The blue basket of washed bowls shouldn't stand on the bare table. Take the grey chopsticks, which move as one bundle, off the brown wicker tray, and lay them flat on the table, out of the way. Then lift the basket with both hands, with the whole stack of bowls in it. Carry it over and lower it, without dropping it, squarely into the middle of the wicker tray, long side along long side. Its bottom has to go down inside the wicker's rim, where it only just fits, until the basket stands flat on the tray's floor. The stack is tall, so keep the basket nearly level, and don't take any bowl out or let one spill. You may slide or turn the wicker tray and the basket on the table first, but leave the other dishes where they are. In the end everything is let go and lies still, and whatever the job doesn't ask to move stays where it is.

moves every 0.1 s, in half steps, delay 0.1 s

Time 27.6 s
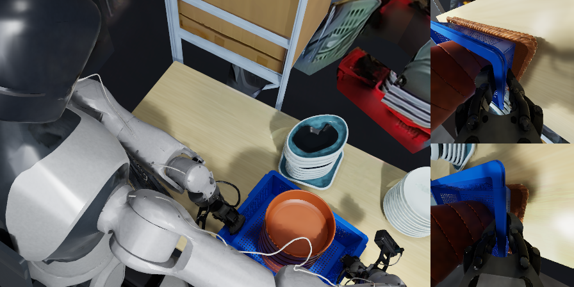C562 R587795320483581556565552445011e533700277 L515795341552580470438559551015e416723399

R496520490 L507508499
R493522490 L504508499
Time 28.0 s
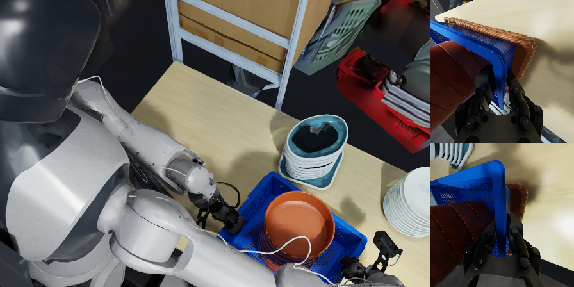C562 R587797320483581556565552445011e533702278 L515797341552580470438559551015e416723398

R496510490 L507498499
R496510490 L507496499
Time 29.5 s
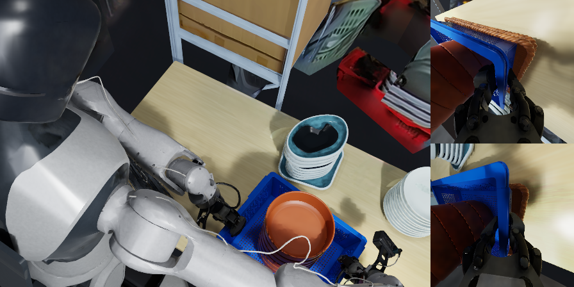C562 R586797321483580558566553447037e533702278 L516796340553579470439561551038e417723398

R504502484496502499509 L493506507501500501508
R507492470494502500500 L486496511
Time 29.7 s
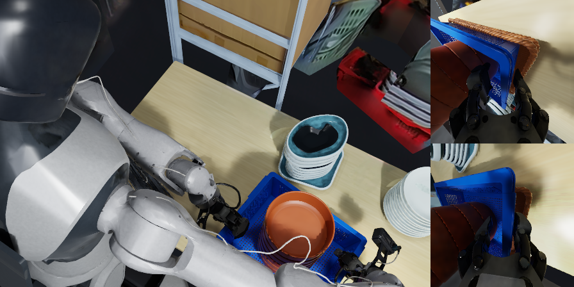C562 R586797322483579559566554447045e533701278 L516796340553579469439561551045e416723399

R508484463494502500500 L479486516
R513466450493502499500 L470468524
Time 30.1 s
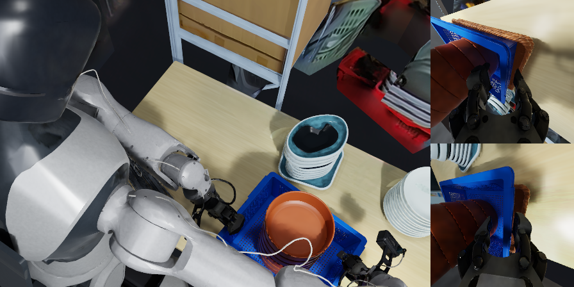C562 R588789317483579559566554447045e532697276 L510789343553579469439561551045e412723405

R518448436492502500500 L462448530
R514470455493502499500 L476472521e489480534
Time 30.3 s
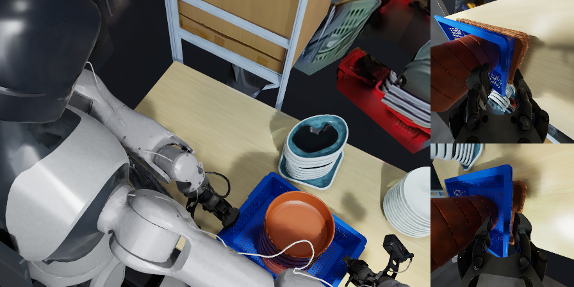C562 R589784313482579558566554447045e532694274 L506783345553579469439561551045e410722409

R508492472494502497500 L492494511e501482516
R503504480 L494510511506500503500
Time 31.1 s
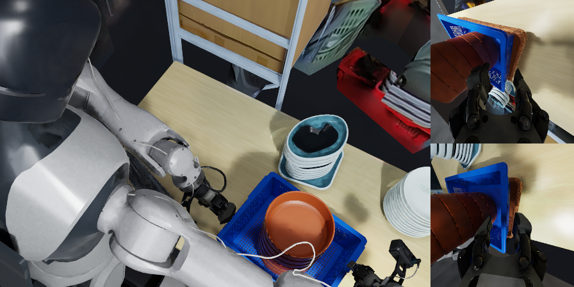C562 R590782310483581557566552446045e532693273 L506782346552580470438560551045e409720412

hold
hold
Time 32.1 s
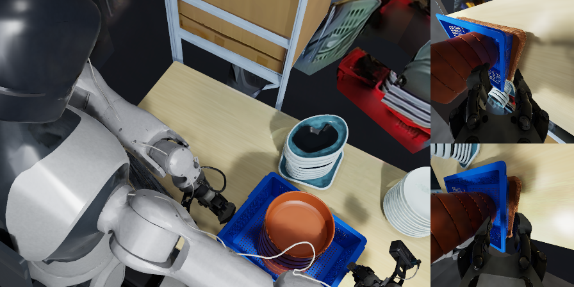C562 R590782309483581557566552445045e532693273 L506782346552580470438560551045e409720412

hold
hold
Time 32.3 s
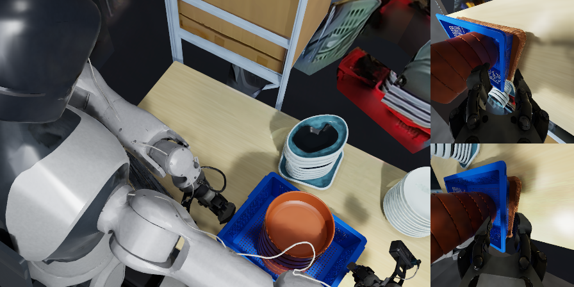C562 R590782309483581557566552445045e532693273 L506782346552580470438560551045e409720412

hold
hold
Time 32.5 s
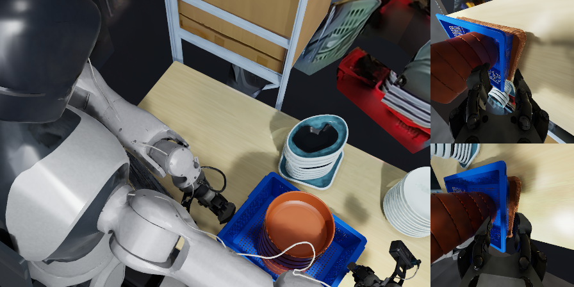C562 R590782309483581557566552445045e532693273 L505782346552580470438560551045e409720412

done
